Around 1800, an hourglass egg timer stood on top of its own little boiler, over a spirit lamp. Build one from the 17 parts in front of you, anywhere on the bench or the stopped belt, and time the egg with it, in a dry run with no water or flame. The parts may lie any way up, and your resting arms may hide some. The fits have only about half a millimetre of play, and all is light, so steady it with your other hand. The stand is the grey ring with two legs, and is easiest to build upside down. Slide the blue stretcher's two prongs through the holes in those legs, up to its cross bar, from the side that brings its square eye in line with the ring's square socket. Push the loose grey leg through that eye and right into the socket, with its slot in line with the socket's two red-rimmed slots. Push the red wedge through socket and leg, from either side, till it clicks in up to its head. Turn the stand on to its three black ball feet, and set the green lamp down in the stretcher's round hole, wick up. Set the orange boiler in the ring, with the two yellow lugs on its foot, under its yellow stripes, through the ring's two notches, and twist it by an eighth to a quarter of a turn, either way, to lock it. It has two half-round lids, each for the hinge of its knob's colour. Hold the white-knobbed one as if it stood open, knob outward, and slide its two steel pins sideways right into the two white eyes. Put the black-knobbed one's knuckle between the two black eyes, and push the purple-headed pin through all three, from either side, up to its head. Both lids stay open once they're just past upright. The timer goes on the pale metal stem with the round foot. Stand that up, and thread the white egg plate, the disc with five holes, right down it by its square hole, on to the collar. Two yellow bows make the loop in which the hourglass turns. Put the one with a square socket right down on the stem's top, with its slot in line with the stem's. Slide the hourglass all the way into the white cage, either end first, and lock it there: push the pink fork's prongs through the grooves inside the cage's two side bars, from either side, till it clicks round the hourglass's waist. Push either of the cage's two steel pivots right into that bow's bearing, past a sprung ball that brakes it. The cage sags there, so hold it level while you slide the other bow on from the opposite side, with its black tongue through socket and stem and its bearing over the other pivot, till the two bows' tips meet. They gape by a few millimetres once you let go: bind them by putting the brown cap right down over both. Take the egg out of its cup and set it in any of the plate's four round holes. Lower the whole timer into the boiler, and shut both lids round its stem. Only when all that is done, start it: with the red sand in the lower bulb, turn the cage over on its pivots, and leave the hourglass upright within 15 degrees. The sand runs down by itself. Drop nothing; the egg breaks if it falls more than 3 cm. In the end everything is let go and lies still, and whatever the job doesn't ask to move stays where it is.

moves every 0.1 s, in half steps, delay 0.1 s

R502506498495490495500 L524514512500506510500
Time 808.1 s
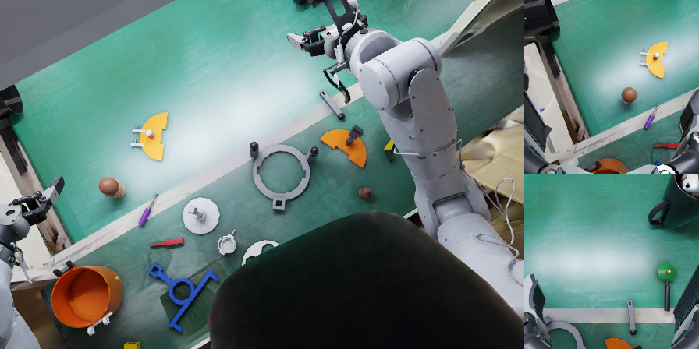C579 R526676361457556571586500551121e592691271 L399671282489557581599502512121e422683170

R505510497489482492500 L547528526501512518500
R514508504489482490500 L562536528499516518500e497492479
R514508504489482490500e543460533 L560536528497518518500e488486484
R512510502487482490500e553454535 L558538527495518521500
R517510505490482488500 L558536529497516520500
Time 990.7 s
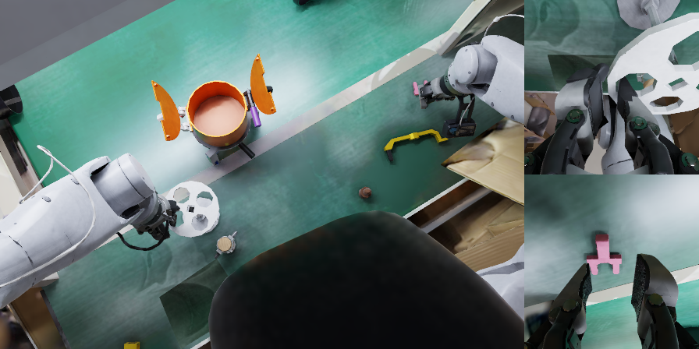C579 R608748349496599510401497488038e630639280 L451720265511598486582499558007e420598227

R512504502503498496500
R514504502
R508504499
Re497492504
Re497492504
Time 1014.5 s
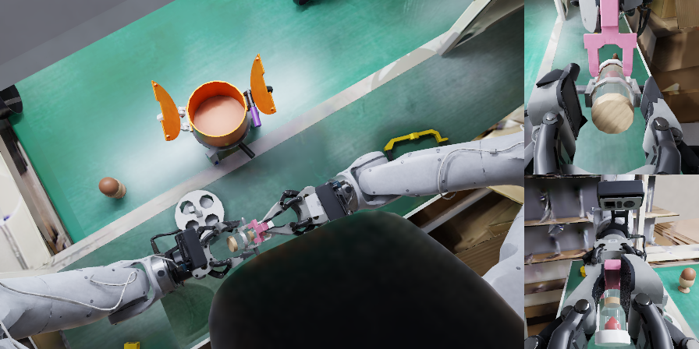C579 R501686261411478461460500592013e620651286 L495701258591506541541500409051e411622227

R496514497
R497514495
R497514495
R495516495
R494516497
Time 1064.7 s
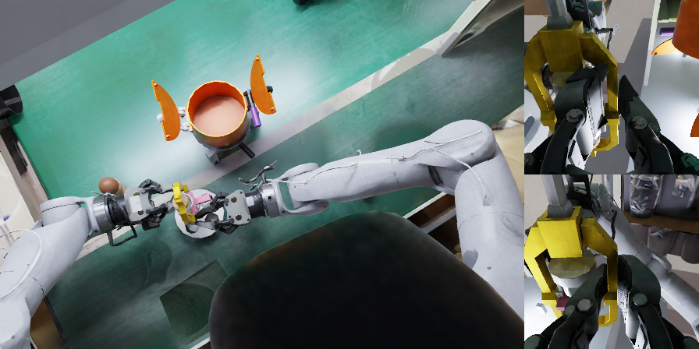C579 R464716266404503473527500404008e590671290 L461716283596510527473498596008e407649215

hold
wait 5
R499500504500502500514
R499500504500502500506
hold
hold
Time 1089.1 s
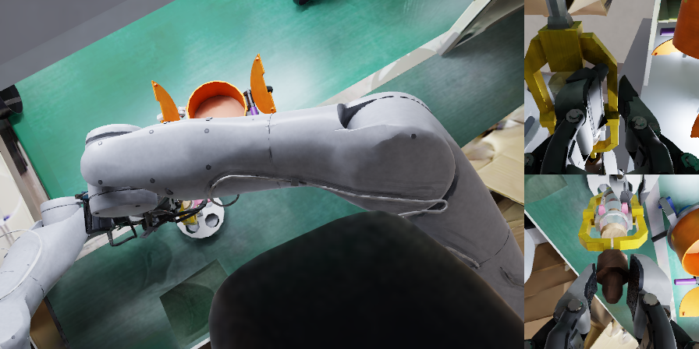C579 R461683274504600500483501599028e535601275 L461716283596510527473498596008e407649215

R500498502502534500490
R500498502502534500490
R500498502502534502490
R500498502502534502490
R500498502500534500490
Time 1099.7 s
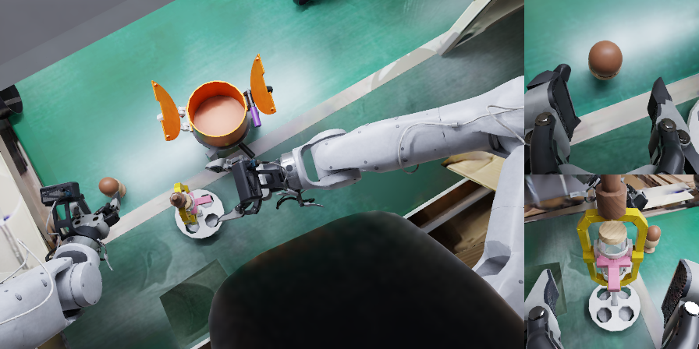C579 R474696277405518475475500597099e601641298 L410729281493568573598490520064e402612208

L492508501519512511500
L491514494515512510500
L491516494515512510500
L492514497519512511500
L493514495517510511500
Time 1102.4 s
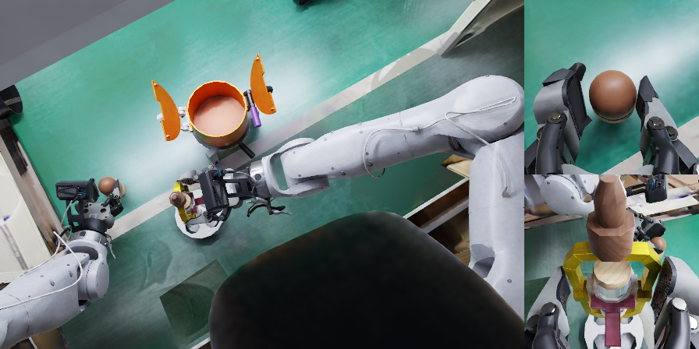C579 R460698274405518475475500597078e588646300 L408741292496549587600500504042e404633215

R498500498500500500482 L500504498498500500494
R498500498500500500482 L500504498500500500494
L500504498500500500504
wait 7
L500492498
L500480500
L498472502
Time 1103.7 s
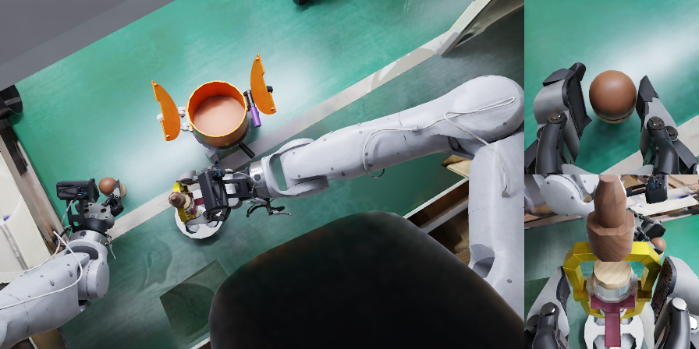C579 R460698274405518475475500597078e587646300 L408740292496550587600500504042e403632215

L497466506
L497478504
L497490504
hold
hold
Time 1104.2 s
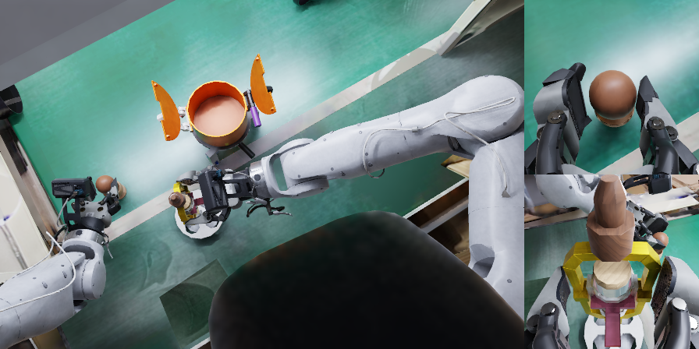C579 R460698274405518475475500597078e587647300 L408736293496550587600500504042e403628214

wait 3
L509474493504504501500
L522450487504510501500
L542464476506520501500
L556486468510526504500
L552504464506522501500e494510487
L553508462506524501500e494514487
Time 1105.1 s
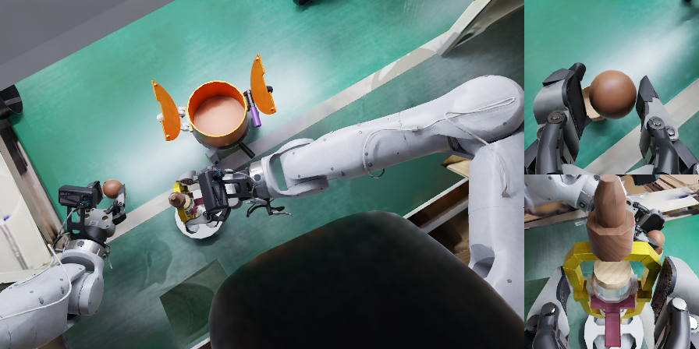C579 R460698274405518475475500597079e587647300 L417729288509544589599502489042e402625211

L559504463508528501500
L550508465506522501500
L552508466506524501500
L561508461506528501500
L552510466506524501500
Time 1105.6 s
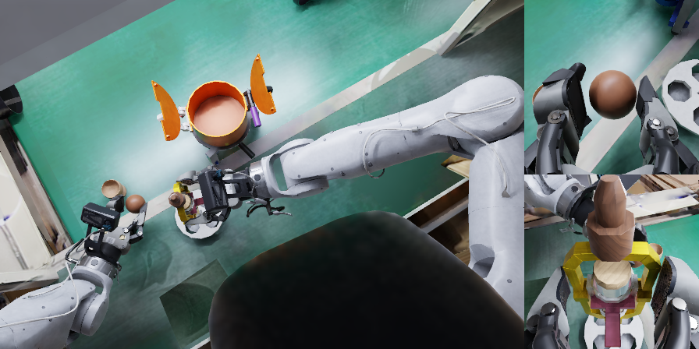C579 R460698274405518475475500597079e587647300 L431730279529538588594505467042e401628210

L552510468506524501500e500520500
L559512463508528503500e500522500
L549510469506522501500
L549510469506522501500
L549510471508522501500
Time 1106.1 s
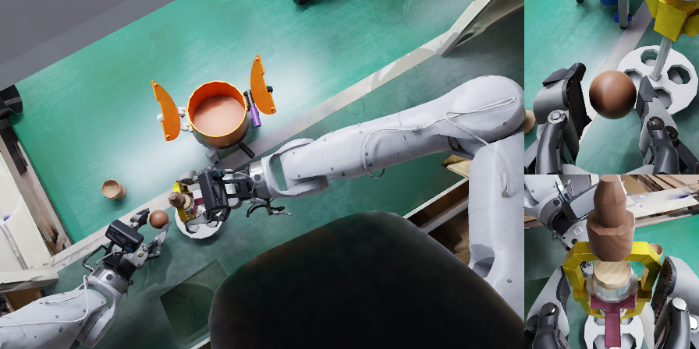C579 R460698274405518475475500597079e587647300 L444732270548533581584509447042e402632212

L543512472504520501500
L536510477504516501500
L520504489502508500500
L517508497502506500500
L518510501502508500500
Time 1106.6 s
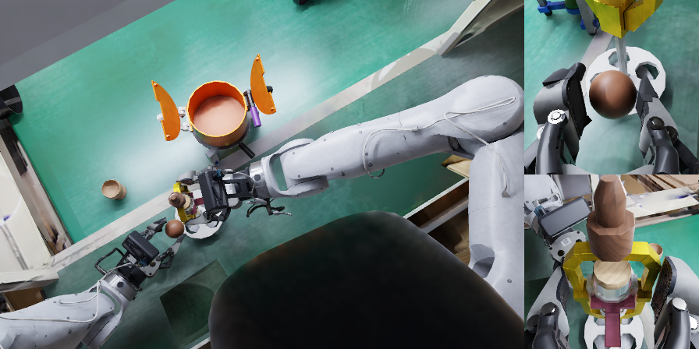C579 R460698274405518475475500597079e587647300 L453734265558531576577512437042e403636215

L520510499502508500500e502514502
L516508499e500512498
L512508500502504500500
L512508500
L514506502502504500500
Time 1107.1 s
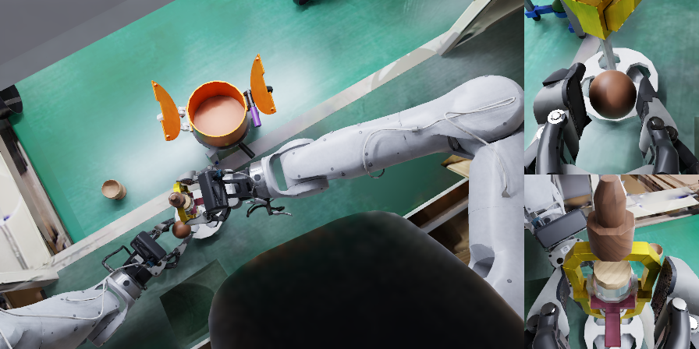C579 R460698274405518475475500597078e587647300 L456736265561530573573513433042e404639216

L514506500502504500500
L510504500
L506502499
hold
hold
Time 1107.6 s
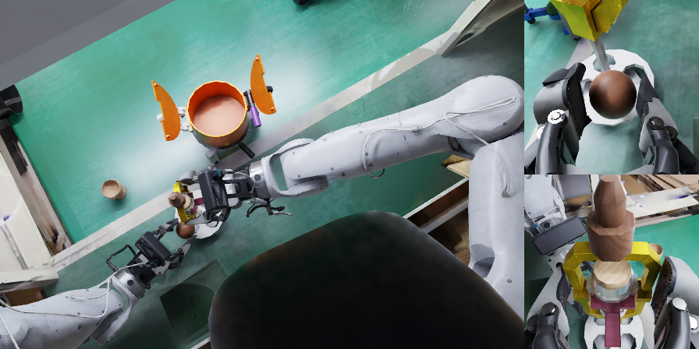C579 R460698274405518475475500597078e587647300 L458737265563529572572514432042e405640217

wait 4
L503512507500502498500
L506524513
L503518509
L503516505500500498500
L503518507503500496500
L503518507
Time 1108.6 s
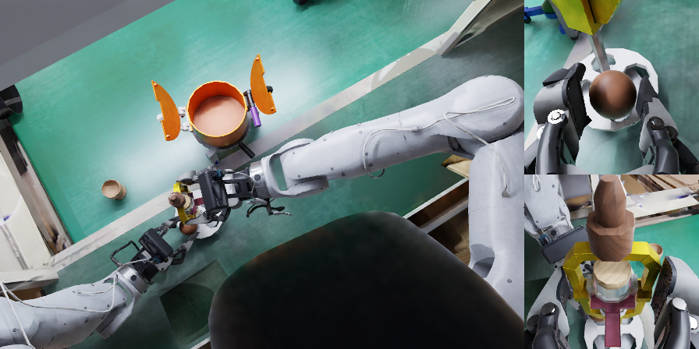C579 R460698274405518475475500597078e587647300 L459741267564527572571514431042e407644218

L502516502
L500514502
L500512500
L500510500
L500512500
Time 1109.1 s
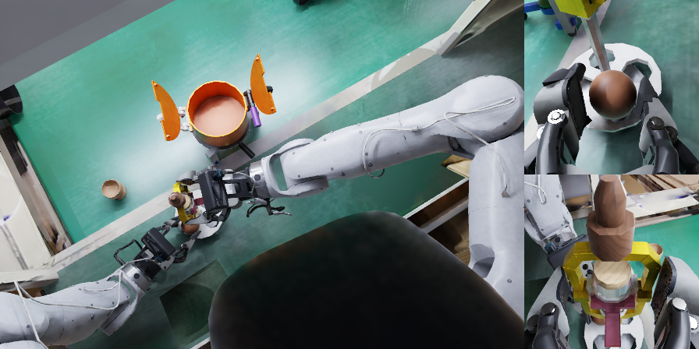C579 R460698274405518475475500597078e587647300 L460744268564527572571514431042e408649219

L500510500e498512489
L500506500e496506489
L500504500
L500504500
L500504500
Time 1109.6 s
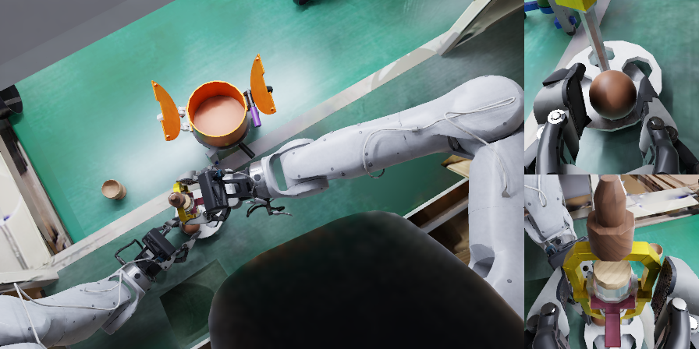C579 R460698274405518475475500597078e587647300 L460745268564526572571514431042e408650217

L500504500
L500504500
L500504500
L500504500
L498504498498500500516
L498504498498500500516
L500504500498500500511
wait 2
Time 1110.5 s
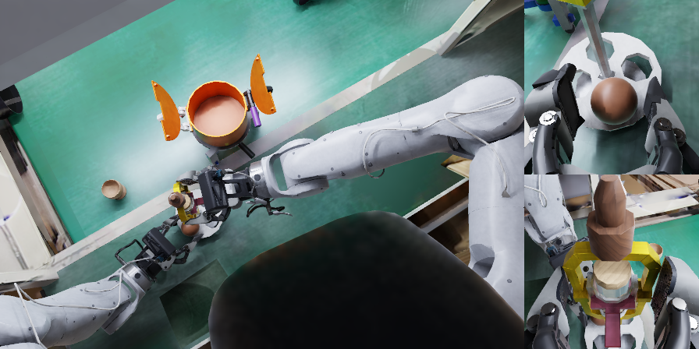C579 R460698274405518475475500597078e587647300 L460746268564527572571514431057e408650217

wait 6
L483488481502504500500
L468478469502506500500
L466480472
L478472488502518500500
L483460495502534500500
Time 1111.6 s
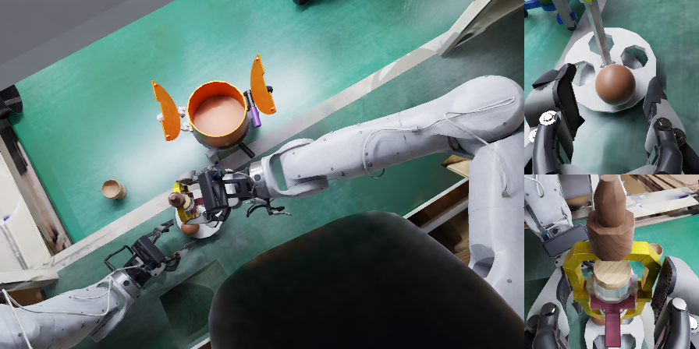C579 R460698274405518475475500597078e587647300 L455742263568526568568513428057e406647215

L475456506503538505500e492460501
L477454504502538502500e492466497
L481470507504520503500
L491490509504504503500
hold
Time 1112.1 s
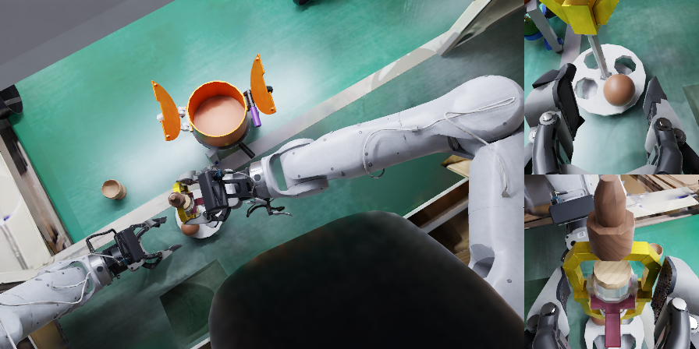C579 R460698274405518475475500597078e587646300 L452734262584526548546514413057e405640216

hold
hold
R504476503
R508452503
R515428510
R517414519501504506490
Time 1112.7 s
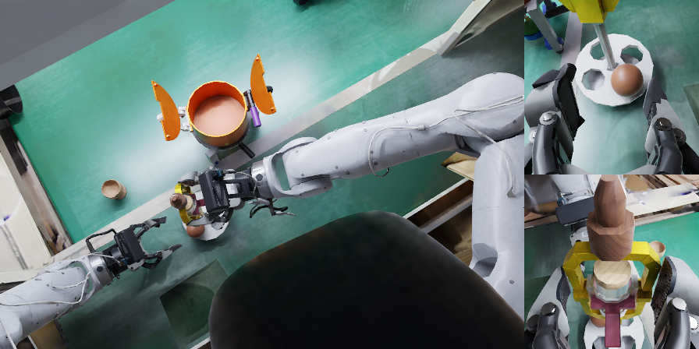C579 R462695273405520474474502597078e590644300 L452734262583526549546515413057e405640216

R513432520503504505490 Le492504485
R517436519503504505490 Le491504482
R525428522501504504490e551482488
R521430522501504506490e549488487
R522428526501506506490
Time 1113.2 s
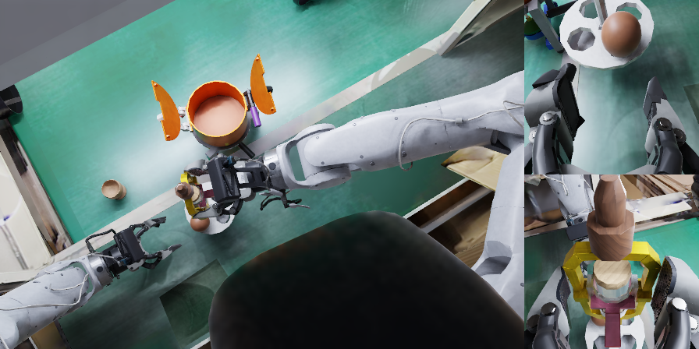C579 R467681276405519476476501597078e600637298 L451734262583526549547515413057e404640214

R527426522501506504490
R521428520501504504490
R525422524503504505490 L513476522502484500500e483480467
R532412527503506505490 L527452545502468500500e473462451
R537398532503508507490e560484469 L531432558502462498500
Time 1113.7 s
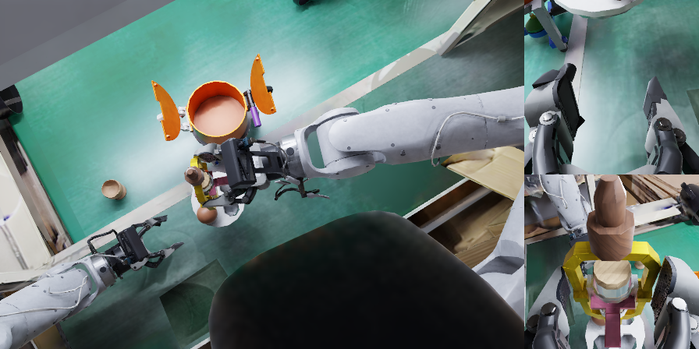C579 R474667280404520479479502598078e610632294 L453732265579527555553515416057e402638211

R537398534503506507490e556488468 L529434557498462500500
R528408553501508506490 L524440554492462501495
R520418568503510505490 L520442552489464502494
R508438580503510505490 L513446547489468502491
R499452583503508505490 L512450542489472502494e494478473
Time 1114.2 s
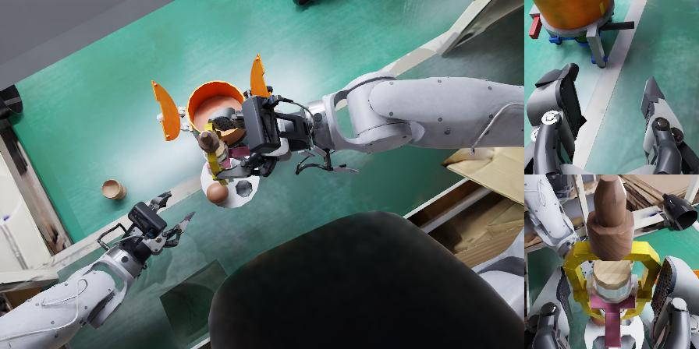C579 R481648290403519483483502599078e620628289 L459719278555534576578512439051e399628202

R495470568502506502490 L507462533493480503500e495488479
R490472563501506504490 L505462535496478501493
R487472569501506504490 L500462540491474503494
R490474565501506504490e482508511 L505464533494480501500
R485482567501504504490e475512514 L501462533498480502494
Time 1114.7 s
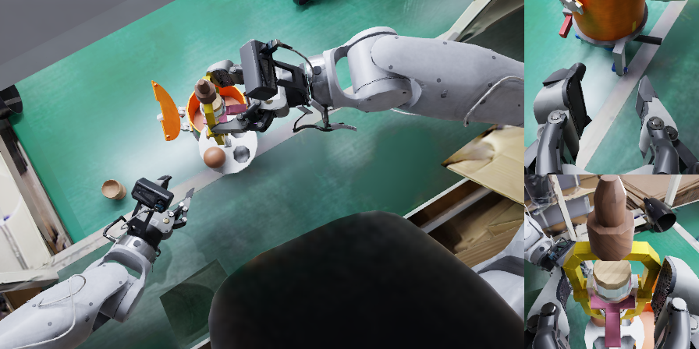C579 R480644307403519487487501599078e616626291 L459711287536542583590509457042e398624199

R481490570 L497466532498478502494
R478496577 L501460535498478500500
R478498574 L497460532499476496500
R480502562 L496460528501478494500
R482502552 L495468519499482496500
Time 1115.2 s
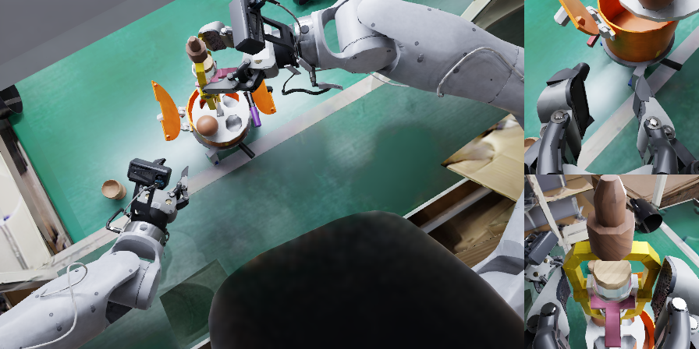C579 R476646323403519488488501599078e608628295 L457702295517544588597508477037e398622201

R486500540 L496476514499486496500e499508496
R492504523 L496476514499488496500e497506491
R496508510 L493478509497488493500
R499508504e502518500 L493478509497490493500
R499504504e502518500 L493482509497492495500
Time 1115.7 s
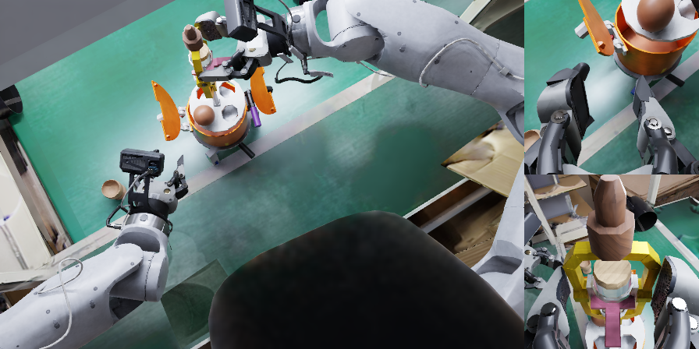C579 R474651328403519488488501599078e604630297 L455697298508547588599503490037e398623200

R499496506 L493482509498494498500
R501494508 L493484507498494498500
R501494508 L493484505498494498500
R499494508 L495484505498494498500
R499494508 L495486505
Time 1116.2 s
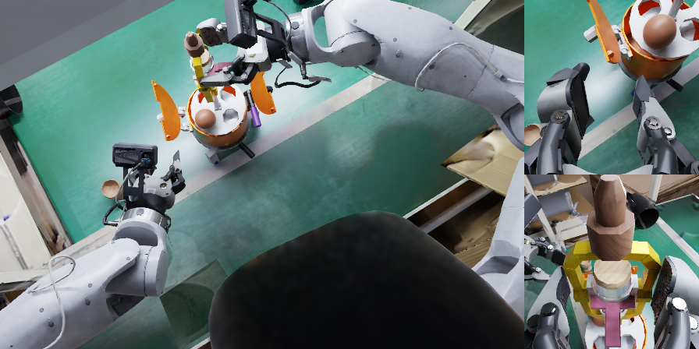C579 R474654328403519488488501599078e604633297 L454694299504549587600500495037e398622200

R499490508 L497492506
R499488506 L497496504
R499484506
R499484504
R499486504
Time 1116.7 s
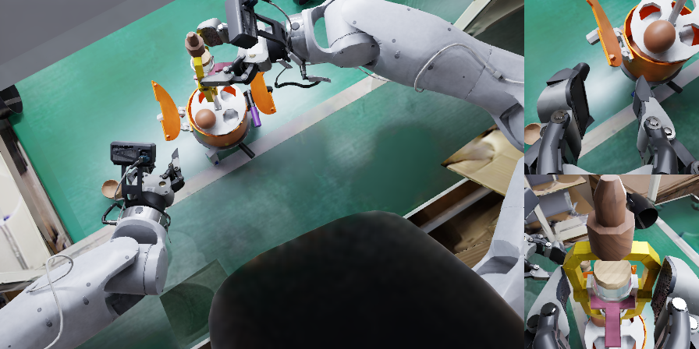C579 R474655329402518488488501599078e604634297 L453693300504549587600499496037e398622200

R500488502
R500492502
hold
hold
hold
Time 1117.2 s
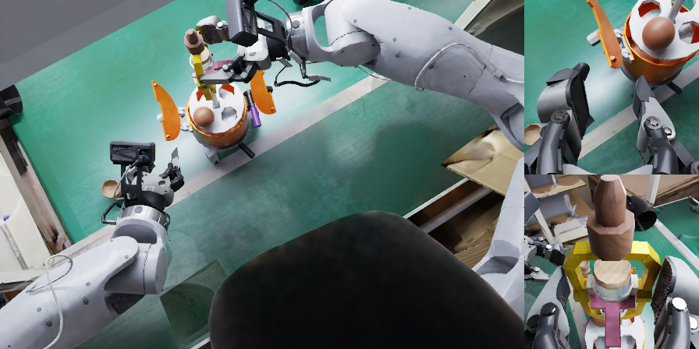C579 R473653329402517488488501599078e604633297 L453692300504549587600499496037e398622200

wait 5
R502502500500502502490
R504504501501502504490
R504514499
R502518498
R500518498
R500520498
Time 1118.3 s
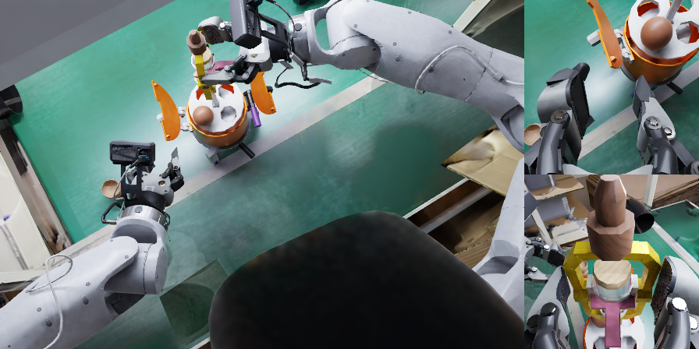C579 R474654329402515489489500599078e604635297 L453692300504549587600499496037e398622200

R500520500
R500520500
R498520500
R498520498
R498520498
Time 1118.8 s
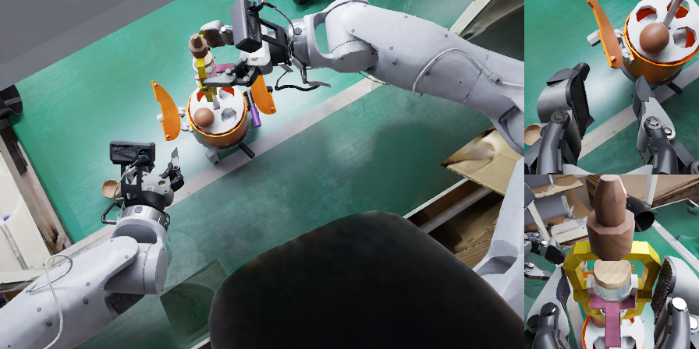C579 R474658329402515490489500599078e604636297 L453692300504549587600499496037e398622200

R498520498
R498520498
R498520498
R498520498
R498518498
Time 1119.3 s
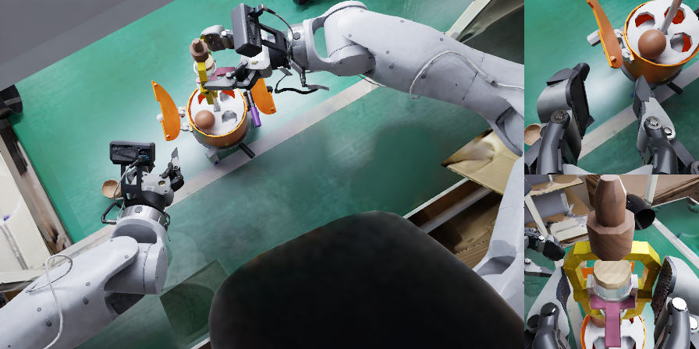C579 R474661329402515490489500599078e604637297 L453692300504549587600499496037e398622200

R498520498
R498520498
R498520498
R500520498
R498520498
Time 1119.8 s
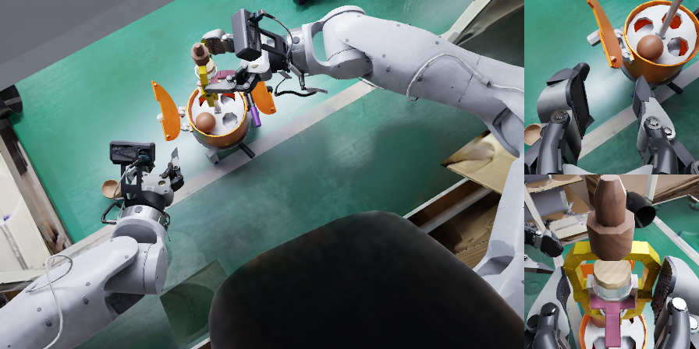C579 R474664329402515490489500599078e603638297 L453692300504549587600499496037e398622200

R498520498
R498520498
R498520498
R498520498
R499520496
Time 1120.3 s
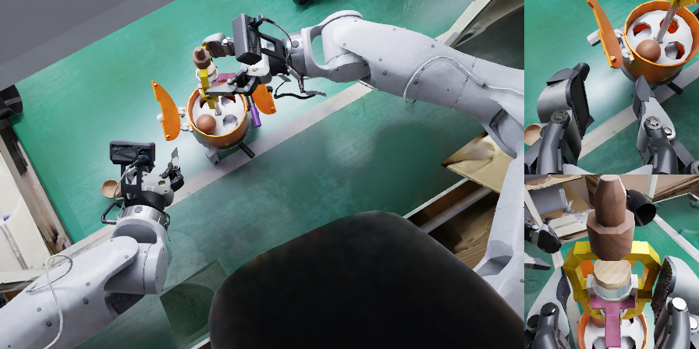C579 R474667329402515490489500599078e603640297 L453692300504549587600499496037e398622200

R499520496
R500520498
R498520498e498516498
R498520498e498518498
R499516496
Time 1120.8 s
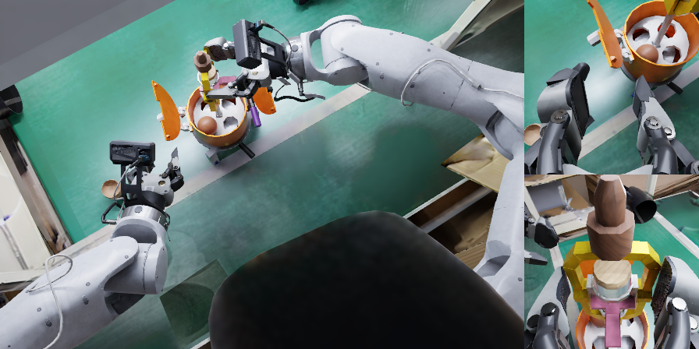C579 R474671329402515490489500599078e602642297 L453692300504549587600499496037e398622200

R499510496
R499508496
R498508498
R498508498
R499506496
R501506496
R500506498
R500506498
R500504498
R500504498
R500504498
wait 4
R500502500498500500520
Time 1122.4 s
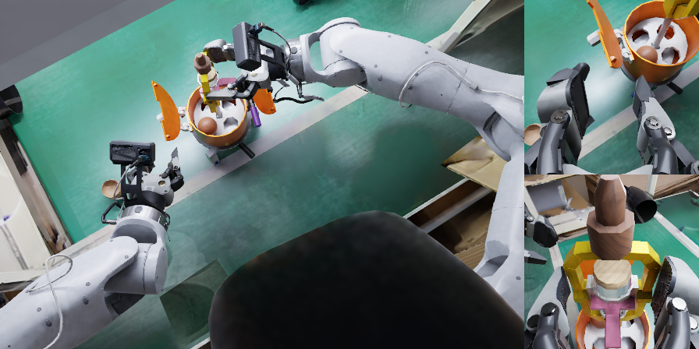C579 R474672329402515490490500599078e602643297 L453692300504549587600499496037e398622200

R500502500498500500520
R500502500500500500516
R502496502
R502496502
R501498504
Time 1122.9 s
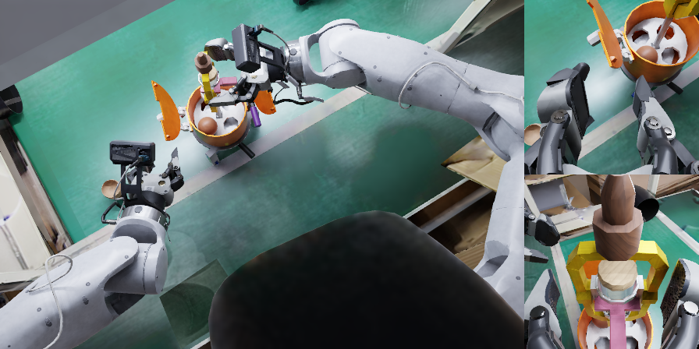C579 R474672329402515489489500599097e602642297 L453692300504549587600499496037e398622200

R501498504
R501498504
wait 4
Re493472505
Re486442510
Re476430510
Re470426507
R500494502e465422505
R501486508e459416504
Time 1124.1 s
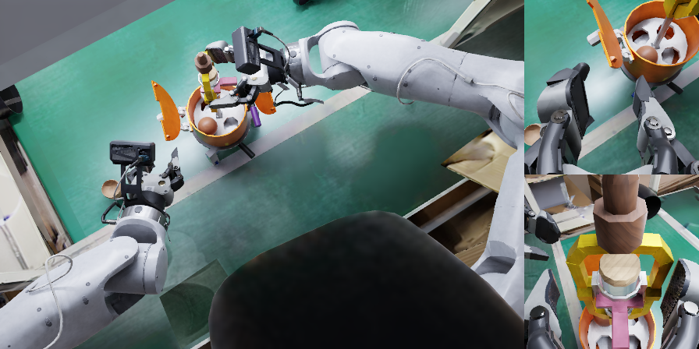C579 R474674328402515488488501599097e598632299 L453692300504549587600499496037e398622200

R504488511e452414498
R508492513e446414496
R508494513e448424494
R510496514
R510496514
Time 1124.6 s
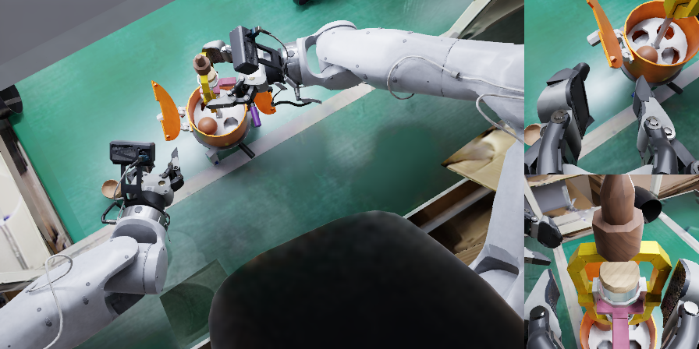C579 R473673327402515488488501599097e590620299 L453692300504549587600499496037e398622200

R508494513
R505496509
R503498505
R503498505
hold
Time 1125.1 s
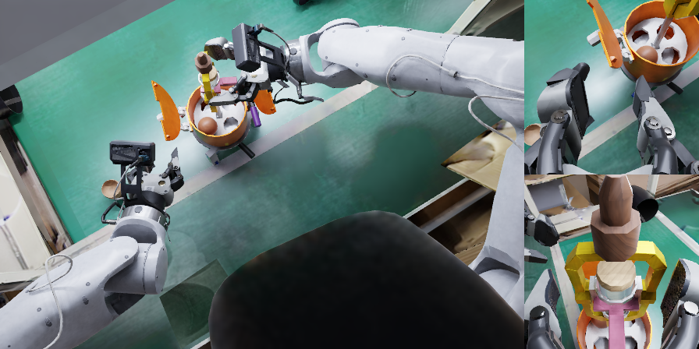C579 R474672329402515489489500599097e588616298 L453692300504549587600499496037e398622200

hold
hold
hold
R528496502
R554492504
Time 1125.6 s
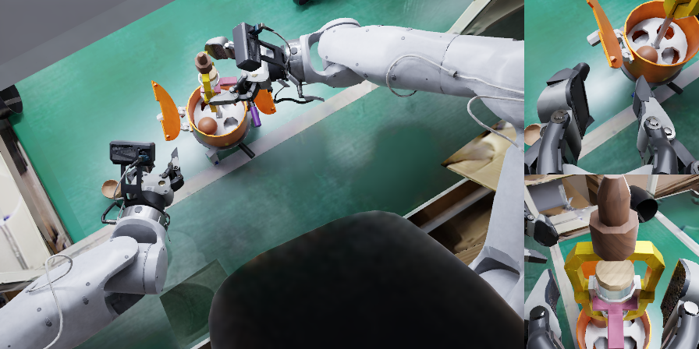C579 R475672329402515489489500599097e589615298 L453692300504549587600499496037e398622200

R570494507500508498500
R570496503498516498500
R556504489497526495500
R543512483495534493500
R535514471493534493500
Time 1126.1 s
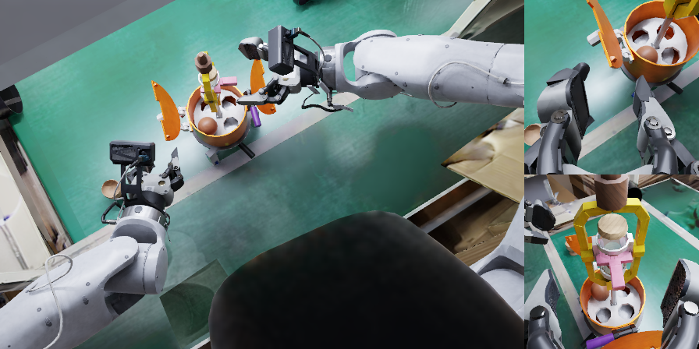C579 R489673329402518504504501600097e603611294 L453692300504549587600499496037e398622200

R535514473495534493500
R533514471495534493500
R533516471493534493500
R533516471493534493500
R533518471493534493500
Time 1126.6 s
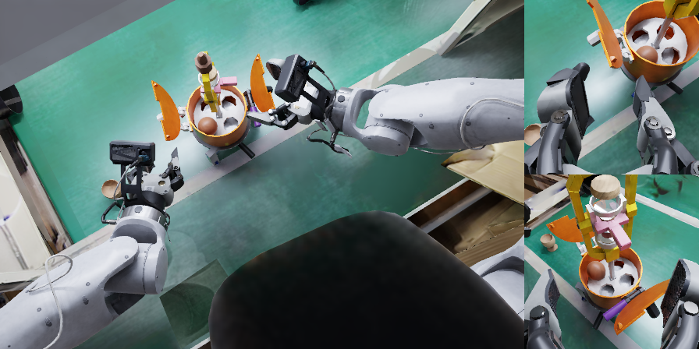C579 R498677324410526534536503593097e613609288 L453692300504549587600499496037e398622200

R528526478491530494491
R525532486488528496491
R520532491490524496470
R516530490492520497474
R514528490496516497460
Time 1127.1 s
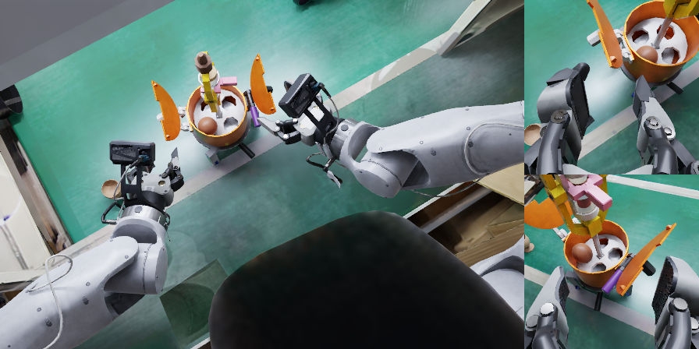C579 R505684321424533555560506580074e614613289 L453692300504549587600499496037e398622200

R512526488496514499473
R510526485494518497480
R508522485497520495493
R501518482496514497500
R501514484496510497500
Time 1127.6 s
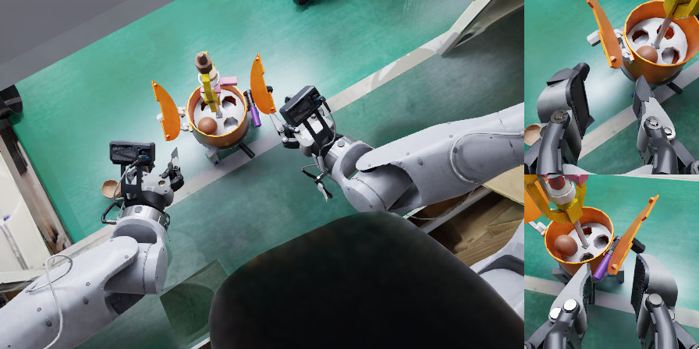C579 R509690320435537567573506568037e611619292 L453692300504549587600499496037e398622200

R502512488499512496500e469510515
R502512486501516492500e458510520
R501512484502514490500
R497510483501512492500
R498506489500506498500
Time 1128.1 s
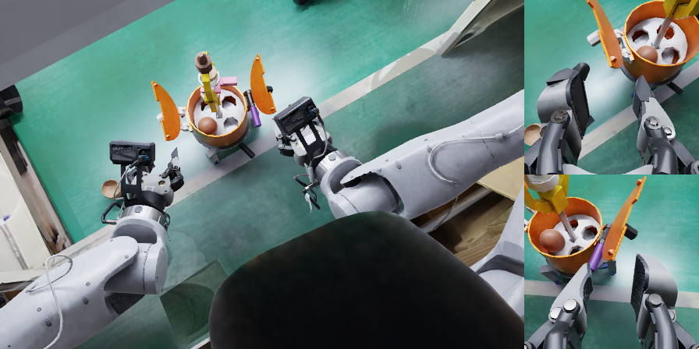C579 R510693318448540575582501557036e605624296 L453692300504549587600499496037e398622200

R493500493
hold
hold
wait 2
L501508516
L501516533
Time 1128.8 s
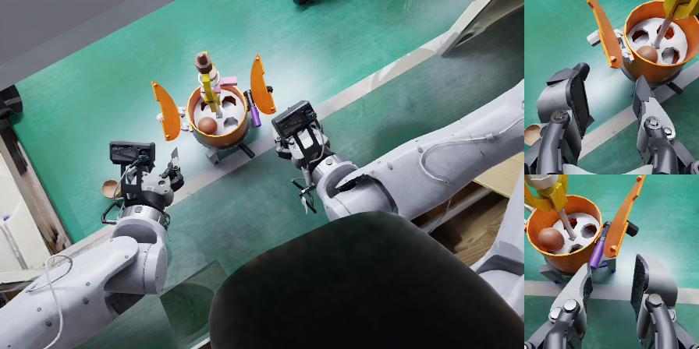C579 R510693317449540576583501556036e602624297 L453693300503549587600499496037e398622201

L504522541
L504522541
L512518538498500500500
L521516534
L537510524500500502495
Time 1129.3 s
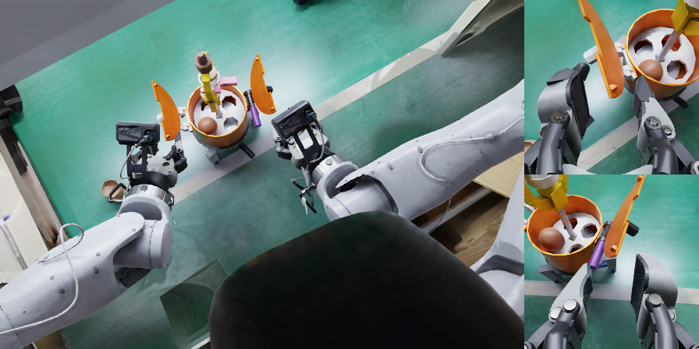C579 R510693317448540576583501556036e602624297 L454697310503549587600499497037e401624210

L544508515500500502495
L551510510
L547516509
L535522510498502498518
L523524510498502498518
